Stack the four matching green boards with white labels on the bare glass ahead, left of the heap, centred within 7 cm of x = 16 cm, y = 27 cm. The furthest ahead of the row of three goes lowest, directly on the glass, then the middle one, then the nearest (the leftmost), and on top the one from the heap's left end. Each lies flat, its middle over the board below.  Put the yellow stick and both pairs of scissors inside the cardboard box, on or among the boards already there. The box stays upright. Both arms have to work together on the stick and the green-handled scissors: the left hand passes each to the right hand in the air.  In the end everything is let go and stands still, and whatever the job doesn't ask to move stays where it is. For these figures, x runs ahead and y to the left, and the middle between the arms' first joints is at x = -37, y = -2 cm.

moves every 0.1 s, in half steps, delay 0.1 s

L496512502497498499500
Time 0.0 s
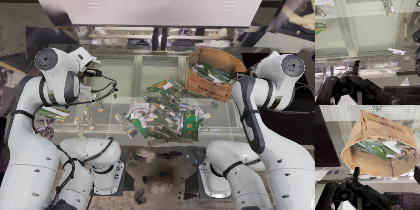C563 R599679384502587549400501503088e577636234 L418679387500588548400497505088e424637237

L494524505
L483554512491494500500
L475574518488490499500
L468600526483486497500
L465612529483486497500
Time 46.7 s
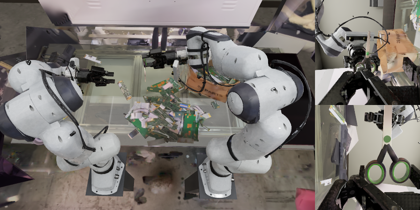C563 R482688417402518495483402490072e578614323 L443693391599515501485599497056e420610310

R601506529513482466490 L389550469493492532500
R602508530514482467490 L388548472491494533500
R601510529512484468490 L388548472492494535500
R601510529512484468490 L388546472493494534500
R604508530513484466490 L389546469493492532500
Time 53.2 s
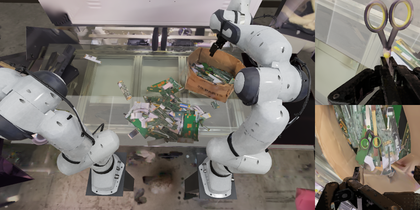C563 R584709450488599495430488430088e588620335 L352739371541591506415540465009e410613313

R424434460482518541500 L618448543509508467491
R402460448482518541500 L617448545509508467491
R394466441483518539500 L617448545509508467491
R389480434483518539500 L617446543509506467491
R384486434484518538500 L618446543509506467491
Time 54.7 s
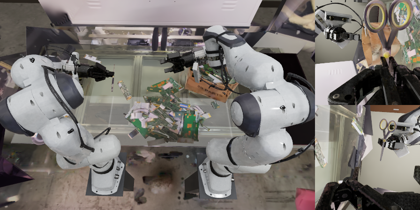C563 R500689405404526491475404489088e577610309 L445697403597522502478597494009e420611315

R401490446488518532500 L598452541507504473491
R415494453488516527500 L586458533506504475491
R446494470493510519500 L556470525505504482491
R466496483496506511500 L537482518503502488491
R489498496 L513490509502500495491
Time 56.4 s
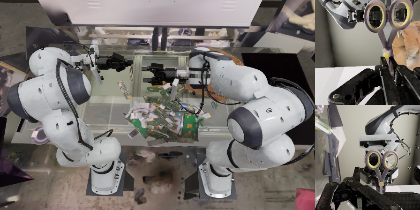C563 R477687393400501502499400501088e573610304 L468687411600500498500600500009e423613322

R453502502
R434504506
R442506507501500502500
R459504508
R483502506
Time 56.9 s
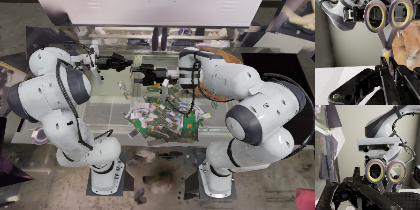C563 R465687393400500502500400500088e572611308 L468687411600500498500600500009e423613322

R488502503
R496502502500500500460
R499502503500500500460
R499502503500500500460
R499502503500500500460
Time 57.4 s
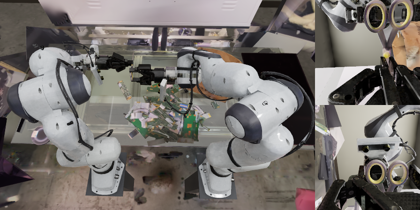C563 R463687393400500502500400500072e571611309 L468687412600500498500600500009e423613322

R499502503500500500460
R499500503500500500460
R498500501500500500460
hold
hold
L500498500500500500540
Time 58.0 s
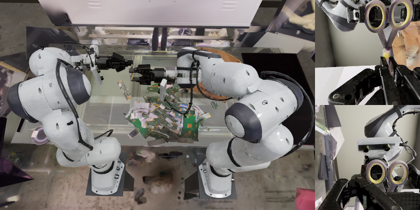C563 R463687393400500502500400500069e571611310 L468687412600500498500600500009e423613323

L500498500500500500540
R513500500 L485500500500500500540
R528500498 L466502502500500500536
R564502506504494489490 L433502502500500500527
R588502515509490481490 L411502503500500500518
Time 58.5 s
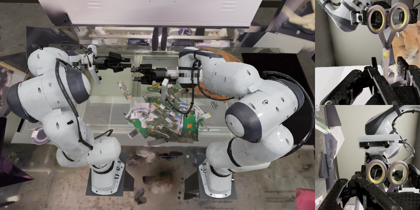C563 R467688394400501502499400500068e572611309 L464686411600500498500600500043e422613323

R615498526512486473490 L424502502500500500508
R623502527512484468490 L453500502
R629506531511482466490 L485502505
R626502530512482468490 L492502502
R625506528514482467490 L496502500
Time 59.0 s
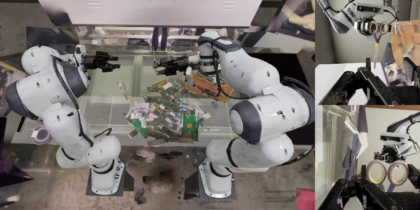C563 R497689403404528492473405486068e576610306 L451686412600499498501600500056e418615327

R626506530513484466490
R627504532511484466490
R627504532512484468490
R627506532512484468490
R626506530512484468490
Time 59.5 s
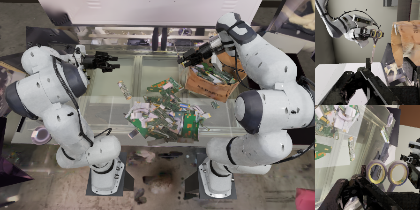C563 R535691414421560485447422467068e581611310 L451687412600499498501600500056e418615327

R626504530512484468490
R627504532512484468490
R627506532511484466490
R627504532511484466490
R627506532513484466490
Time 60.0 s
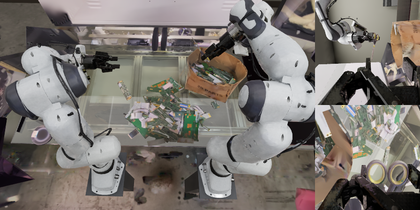C563 R569692423445582485433446450068e586612317 L451687412600499498501600500056e418615327

R629508531514484467490
R622526532515482465490
R618540532515482460490
R598568526516482458490
R580586521518482459490
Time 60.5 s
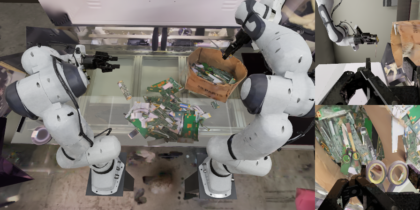C563 R600701433479597492429479433068e589614322 L451687412600499498501600500056e418615327

R548614509516484464490
R529626500514486469490
R508630494508494483490
R504632498
R506620499
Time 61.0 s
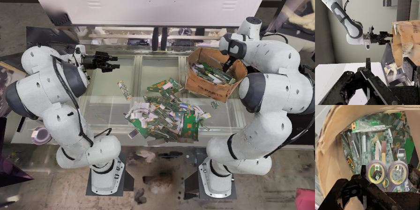C563 R607730434500600501434500425068e589615325 L451687412600499498501600500056e418615327

R504608500
R500574496
R501550497
R504520498
R501508497
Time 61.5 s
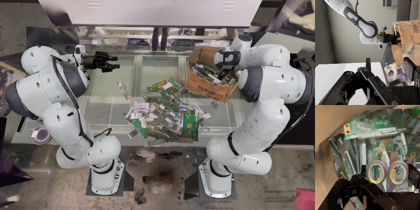C563 R607752434500600501434500425068e592621336 L451687412600499498501600500056e418615327

R500500496499500498519
R501500497497500499520
R503500497498500501520
R503500497500500500513
R502500495
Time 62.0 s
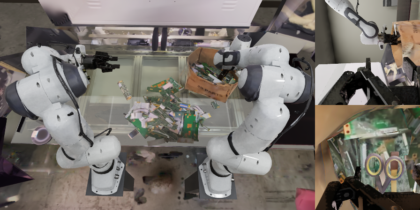C563 R607753435500600500434500425086e593622337 L451687412600499498501600500056e418615327

R499498494
R500496496
hold
hold
hold
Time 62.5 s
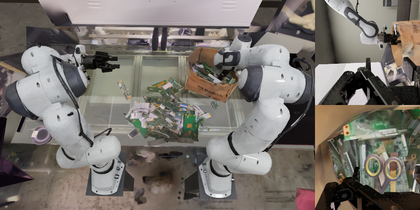C563 R607753434500600500434500425088e592621336 L451687412600499498501600500056e418615327

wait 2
R500486500
R500474500
R499438498
R497414499
R497384499
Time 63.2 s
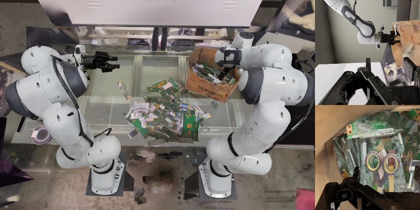C563 R608744434501600501434501425088e591619332 L451687412600499498501600500056e418615327

R499374498
R499386498
R499402498
R497440499
R498462501
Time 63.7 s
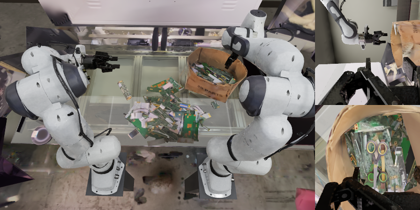C563 R608715434501600501434501425088e587613321 L451687412600499498501600500056e418615327

R498488501
hold
hold
hold
hold
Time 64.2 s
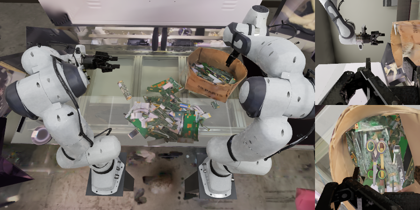C563 R607712434500600501434501425088e587613320 L451687412600499498501600500056e418615327

hold
hold
hold
hold
hold
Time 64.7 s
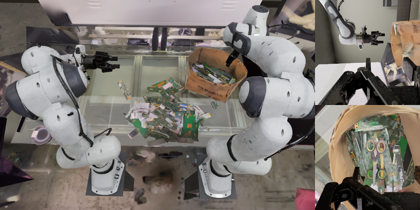C563 R607712434500600501434501425088e587613320 L451687412600499498501600500056e418615327

hold
hold
hold
hold
hold
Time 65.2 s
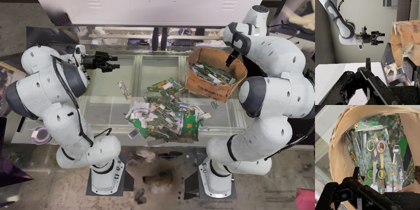C563 R607712434500600501434501425088e587613320 L451687412600499498501600500056e418615327

done
